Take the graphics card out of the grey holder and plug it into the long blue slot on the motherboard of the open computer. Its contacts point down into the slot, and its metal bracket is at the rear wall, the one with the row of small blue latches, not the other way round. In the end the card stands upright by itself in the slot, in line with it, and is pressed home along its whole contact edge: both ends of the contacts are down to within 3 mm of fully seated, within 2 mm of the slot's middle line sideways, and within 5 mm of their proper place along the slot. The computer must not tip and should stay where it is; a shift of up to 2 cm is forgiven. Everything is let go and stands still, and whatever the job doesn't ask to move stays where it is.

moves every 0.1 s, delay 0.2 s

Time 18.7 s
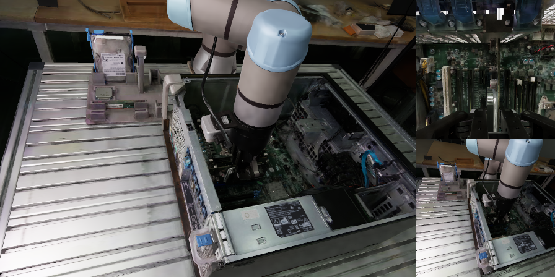C547 R536613328508600499473503596015

R500500501500500500525
R500500501500500500525
R500499501500500500525
R500493500500500500519
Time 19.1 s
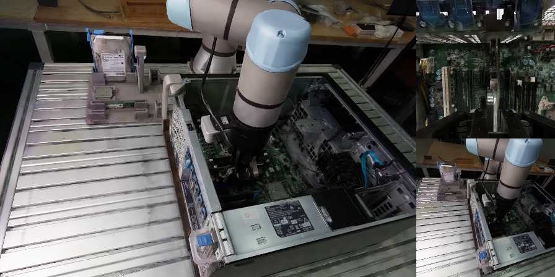C547 R536613328508600499473503596018

R500487500
R500470499
R500455498
R500436498
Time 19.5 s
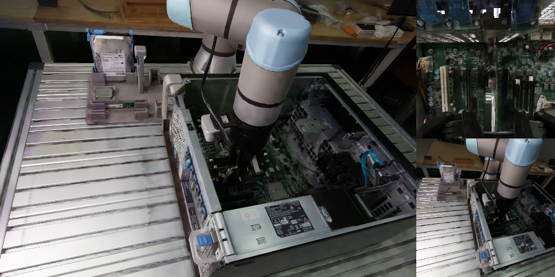C547 R536612329508600499473503596040

R500422498
R500418499
R500419499
R500433500
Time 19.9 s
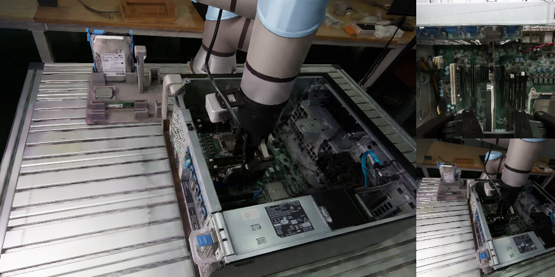C547 R536599328508600499473503596040

R500447500
R500465500
R500478499
R500487499
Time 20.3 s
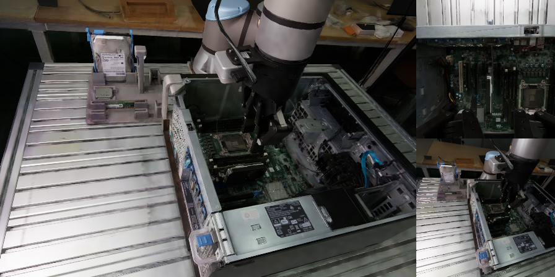C547 R536582328508600499473503596040

R500493499
R500495499
R500497499
R500498499
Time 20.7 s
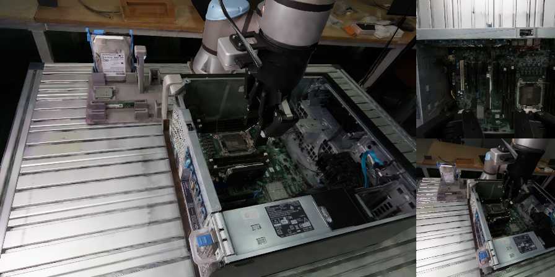C547 R536579329508600499473503596040

hold
hold
hold
hold
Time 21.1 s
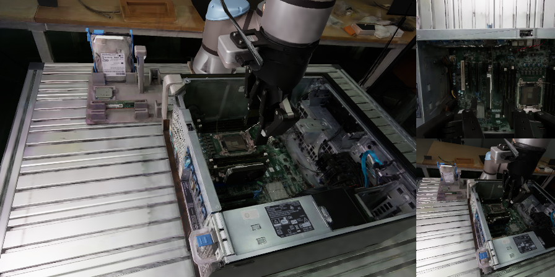C547 R536578328508600499473503596040

hold
hold
hold
hold
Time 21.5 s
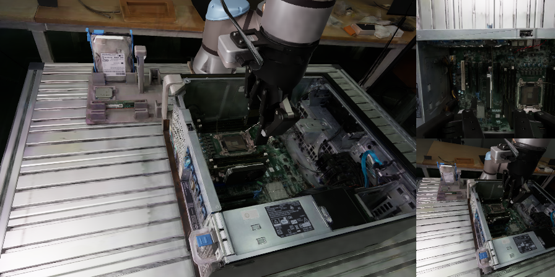C547 R536578328508600499473503596040

hold
hold
hold
hold
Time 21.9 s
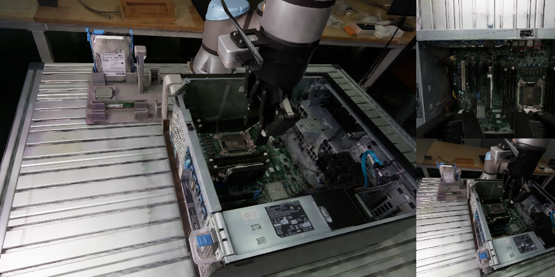C547 R536578328508600499473503596040

hold
hold
hold
hold
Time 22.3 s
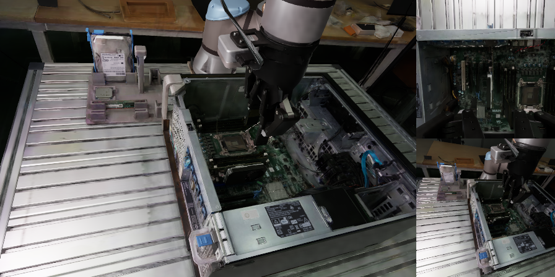C547 R536578328508600499473503596040

done
